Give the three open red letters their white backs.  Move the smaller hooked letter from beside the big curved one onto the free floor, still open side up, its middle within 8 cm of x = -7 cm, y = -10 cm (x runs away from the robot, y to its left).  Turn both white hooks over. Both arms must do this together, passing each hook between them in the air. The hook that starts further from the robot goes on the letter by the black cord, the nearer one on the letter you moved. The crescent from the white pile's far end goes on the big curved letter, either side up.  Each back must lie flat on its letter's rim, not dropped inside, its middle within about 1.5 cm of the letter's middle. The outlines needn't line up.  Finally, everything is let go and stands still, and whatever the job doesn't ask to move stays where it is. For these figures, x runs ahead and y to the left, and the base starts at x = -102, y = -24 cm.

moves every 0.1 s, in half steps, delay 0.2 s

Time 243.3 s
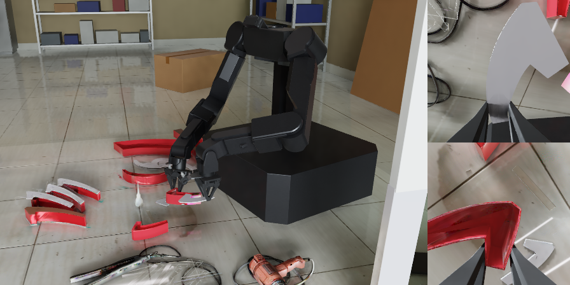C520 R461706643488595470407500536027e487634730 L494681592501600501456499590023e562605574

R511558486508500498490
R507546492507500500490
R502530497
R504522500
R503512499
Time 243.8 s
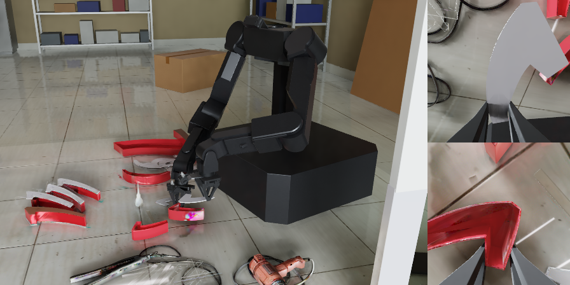C520 R463718638489595473407500537027e488634718 L494681592501600501456499590023e562605574

R501506494
R501504494
R503504495
R504504498
R504502498
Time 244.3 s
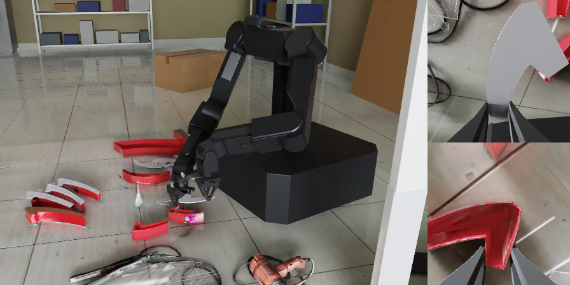C520 R463719639489596473407500537027e488634716 L494681592501600501456499590023e562605574

R504504498
R504504498
R504504500
R503504502
R503504502
hold
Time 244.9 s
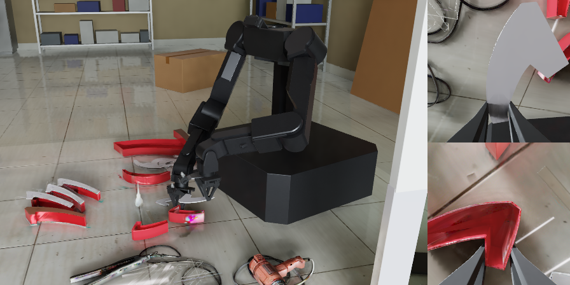C520 R463719638489596473407499536027e488633715 L494681592501600501456499590023e562605574

hold
R500502500500498500521
R500502500500500500521
R499502502500500500519
hold
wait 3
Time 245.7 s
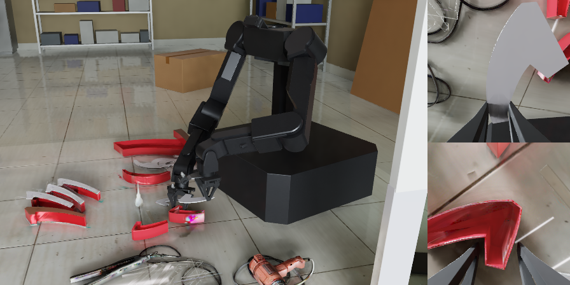C520 R464719638489596473407499536046e488633716 L494681592501600501456499590023e562605574

R500492500
R499482502
R500460500
R501448510
R495438527
R489430533
R476434555495504501500
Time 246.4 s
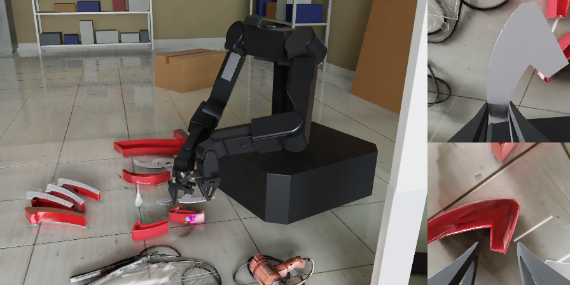C520 R465709641490596475406499535046e488634725 L494681592501600501456499590023e561605574

R471442576496506500500
R464462607499514497500 Le493492496
R458476620499520497500 Le493492496
R459488625503528495500 L501500494
R463494627504534493500 L501500494
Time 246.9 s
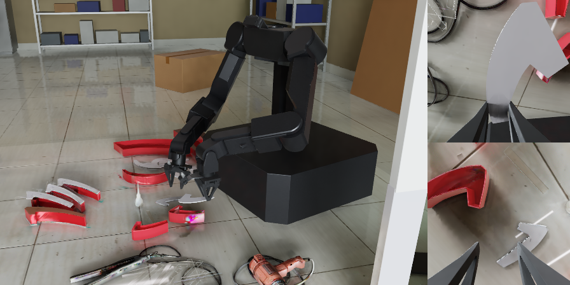C520 R457701665489597477411501546046e488633746 L494682593501600502456499590023e561605574

R464494625504534493500
R462496629507534492500
R459496629506534494500e526488572 L500506504
R460496628506536494500e528486566 L498510511
R464498628505538491500 L498524527
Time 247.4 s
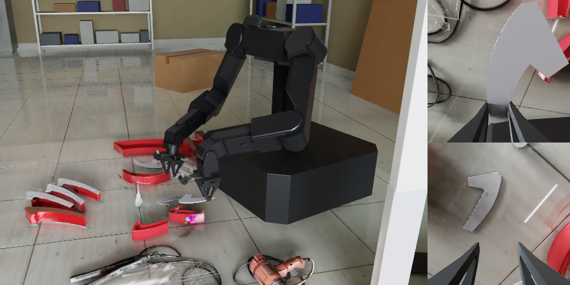C520 R449701693490598485427503568046e492630764 L494682592500600501456499590023e561605574

R460496632509534494500 L497536540
R455498636509536494500 L497552559
R458502638510536492500 L503566572503504495490
R463508646512538491500 L509572573503504495490
R463508646511538490500 L508568568503502495490
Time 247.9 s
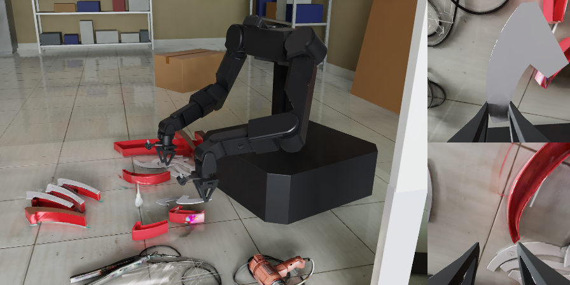C520 R440700723494600492452504587046e495625777 L491687598499600500456500590023e558608577

R465514635510534492500 L507566565503502495490
R466518629509532494500 L505566566
R476532602506524494500 L508562563
R478542587508516495500 L510556557
R484548561505510496500 L509544543
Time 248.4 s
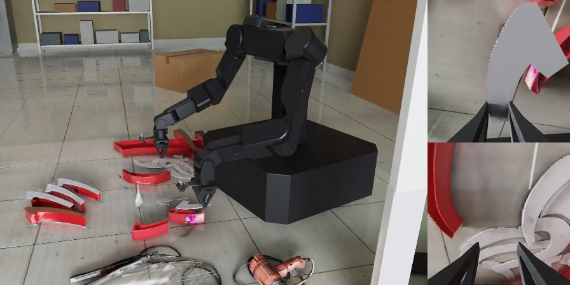C520 R433704752499600499476501597046e494620783 L490699610499600500457499590023e553615586

R484546542501506498500 L510534534
R492536528 L511524525
R501528522 L513520522
R504518505 L513518522
R502510497 L513516522
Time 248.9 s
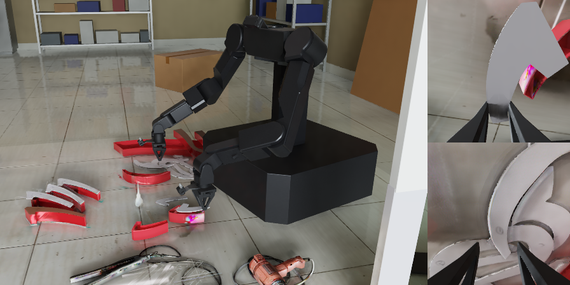C520 R429713763500600501480499598046e491620782 L490703613500600500456500590023e551619590

R501504494 L509512520
R500502493 L502506508
R499502495
R499502495
R500504496
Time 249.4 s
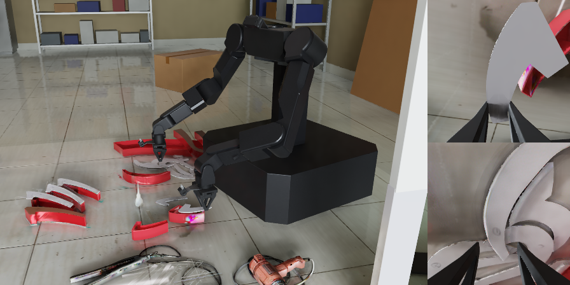C520 R430714763501600501481499598046e490620781 L491705616501600501457499590023e552620591

R502504497
R503504499
hold
hold
hold
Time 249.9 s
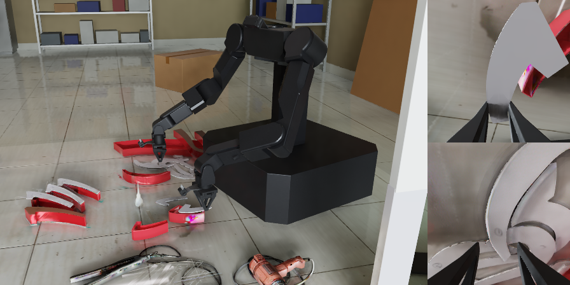C520 R430714762501600501480499598046e490620780 L491705616501600501457499590023e550620592

R498508496 L495504509
R494516494499502502500 L491506515
R499524495 L479508534500504500490
R504526500 L473512544
R506526506 L466514552500504500490
R500526507 L465514549
R500522504 L474516531
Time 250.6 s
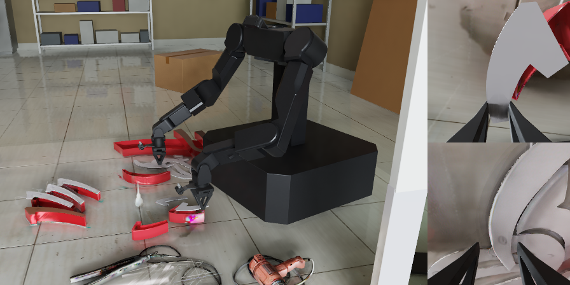C520 R429718761500600499481501598046e488621777 L486707625501600502459499591023e546622597

R502520504 L482520515497502501490
R504514505 L494522499
R504508505 L500524493
L503520495
L505518499
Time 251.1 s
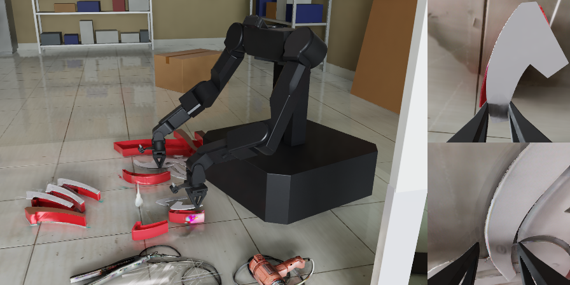C520 R429722761500600500482500598046e486622774 L482711630500600501460499592023e541623604

L506514501
L504510500
L502506501
R500504500
R500506500
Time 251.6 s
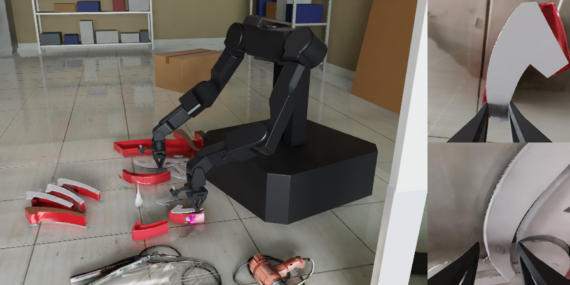C520 R429722762500600500482500598046e486622774 L482713629500600500460500592023e540624605

R500508500
R500508500
R502506501
R502504501
hold
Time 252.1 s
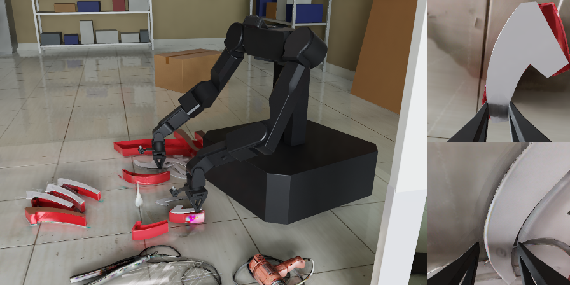C520 R429723761500600500481500598046e485622773 L482713629500600500460500592023e540624606

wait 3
L500500500502500501514
R500502500 L500500500502500501514
R500502500500500500460 L501494498500500500513
R500502500500500500460 L500488496
R500496500500500500468 L497472498503500502500
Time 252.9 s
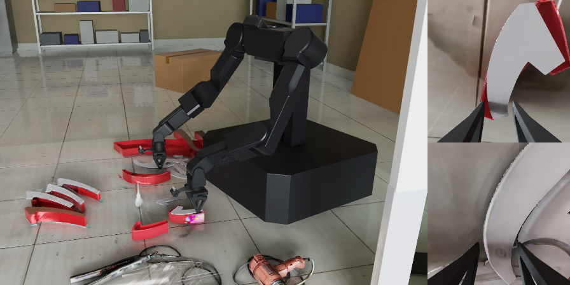C520 R429723761500600500481500598034e485622773 L482713630500600501460500592036e541624605

R500490500500500500468 L497458493507498504500
R500470500500500500468 L498442480518494509506
R496450500 L498432473529492513506
R491430499497496505490 L497426466544488520506
R482412499498496508490 L504426470555484521500
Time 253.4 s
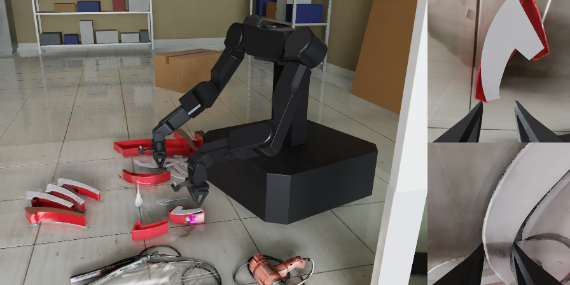C520 R432720759503600501481500598033e487622775 L483704631497599515458485589041e548623599

R481418470498492508490 L512432465556482520500
R490434443496486507490 L514434466557482518500
R497460416496480507490 L510432464554482519505e585512484
R508478406498476503490 L511434462554482519505e578516495
R516492400497476501490 L512436465557480518505
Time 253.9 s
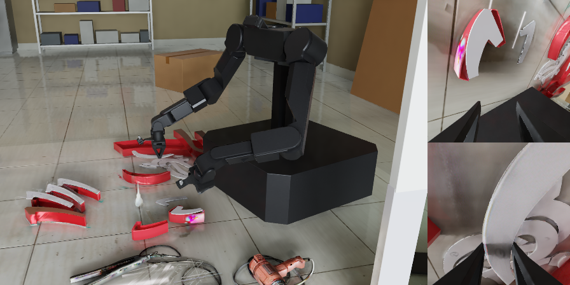C520 R429705753500600502475498597033e491620781 L484686628477574563454435561045e567623588

R511492397495478501490 L513444456553480516500
R500486427496484502490 L515446453553478516500
R495488455498490503490 L515448455554480514500
R498492480 L518456462549484511505
R500494488 L509460466542484511505
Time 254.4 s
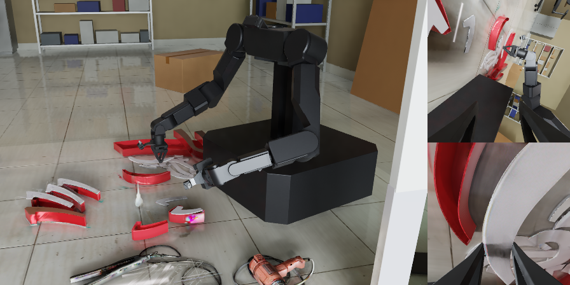C520 R433705736501600502461499592033e490623777 L487665622455519587464407502050e580628591

R499494490 L506470478530488509500
R498494492 L502484489517492506500e510522530
R500494493 L499490497510498503500e504518524
R500496493 L495498497
L498500496
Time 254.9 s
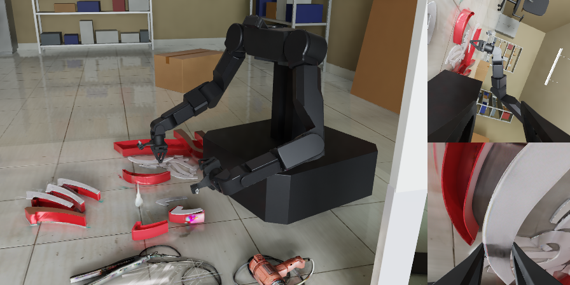C520 R433704735500600501460499592033e490623776 L488659619449499586470407481053e585630594

L499500495
L499500495
L499500495
L498500496
L498500496
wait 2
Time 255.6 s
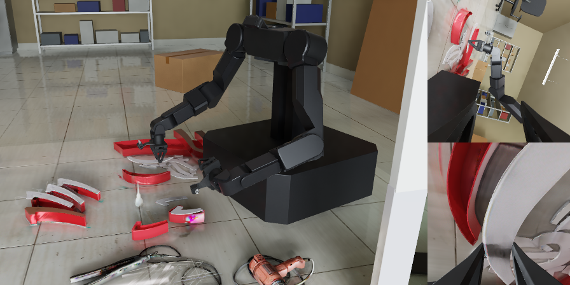C520 R433704734500600501460499592033e490624775 L488660618449499586470407481053e584631596

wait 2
R498504492
R496506484
R492510460
R485512444
R484518441
R488524446
R490528466
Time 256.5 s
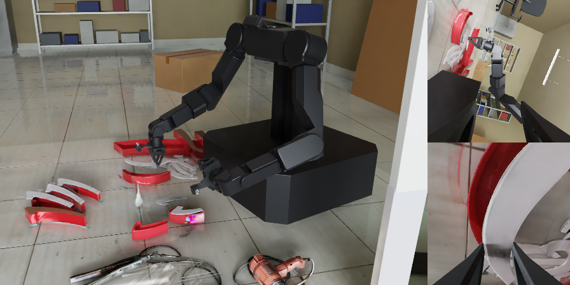C520 R430705723499600500459500591033e487625769 L488660618449499586469407481053e584631596

R494530480
R497530501
R499530509
R501526510
R499520509
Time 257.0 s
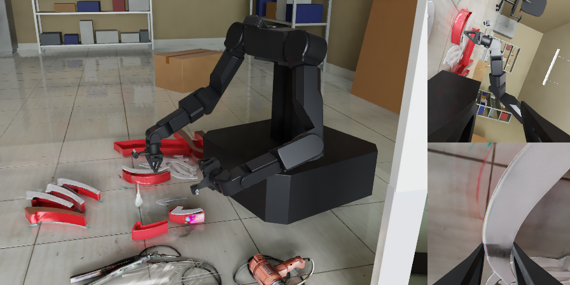C520 R429710717499600500459500591033e484627761 L488660618449499586469407481053e584631596

R500516507
R499512506
R500508504
R498506503
R498506503
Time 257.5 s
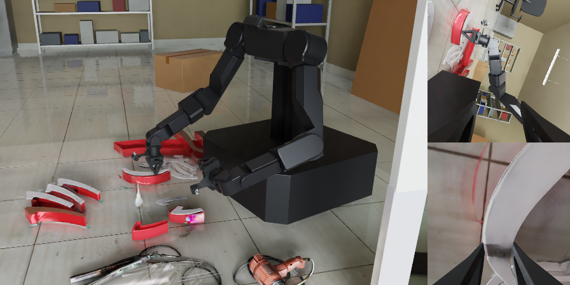C520 R429712717500600501460499591033e484628759 L488660618449499586470407481053e584631596

R498506503
R500506504
R500506504
R499504502
hold
hold
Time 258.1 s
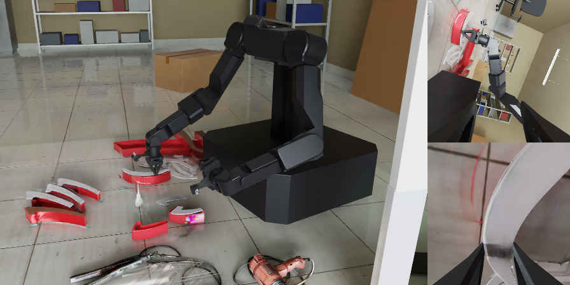C520 R429713718500600501460499592033e484628759 L488660618449499586470407481053e584631596

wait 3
R499500502498500499514
R500500500498500499514
R498500503500500500513
hold
hold
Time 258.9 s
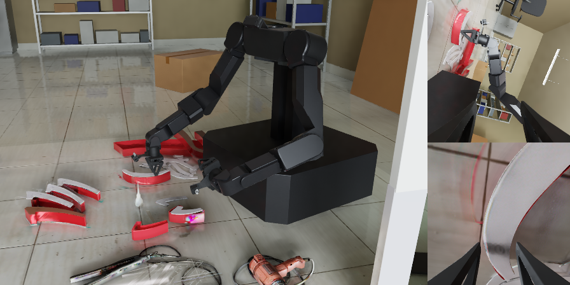C520 R429713717500600501459499591045e484628759 L488660618449499586470407481053e584631596

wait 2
R502496501
R502488501
R502470497
R498452492
R509450470498500503506
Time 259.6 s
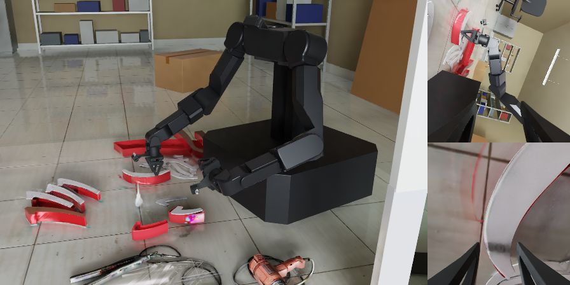C520 R429709716502600501460499592046e484628759 L488660618449499586470407481053e584631596

R521454450496502502506
R539470409
R554486376495498504500
R572498354494498499500
R571500351494498499500
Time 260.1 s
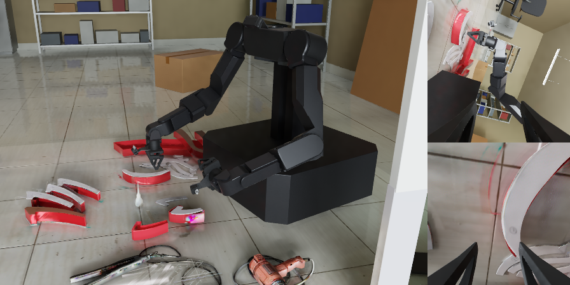C520 R434702705500600503465497593051e486630756 L488660618449499586470407481053e584631596

R555504374495500501500
R545508387495500501500
R532532428
R525554459e501504452
R517564491e497500466
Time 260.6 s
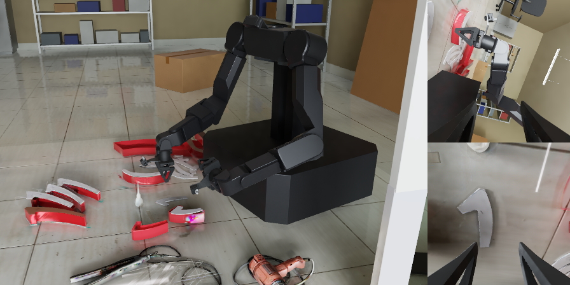C520 R447705676500600498465502594051e490636738 L488660618449499586470407481053e584631596

R508564502
R507548504
R510532499
R505516496
R505506496
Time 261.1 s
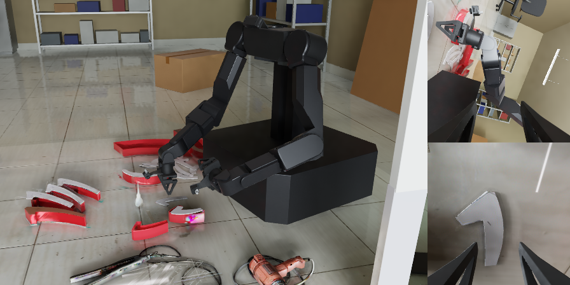C520 R449717675500600500464500593051e490636731 L488660618449499586470407481053e584631596

R504502493
R504500493
R504500493
R502500492
R503500495
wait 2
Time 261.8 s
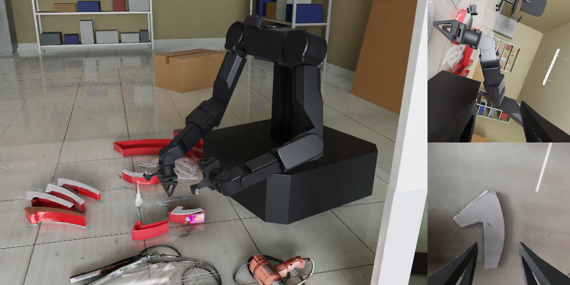C520 R450718675501600500464500593051e490636730 L488660618449499586470407481053e584631596

hold
R499506497502502501520
R500512493502502501520
R500514488502500501511
R499512495
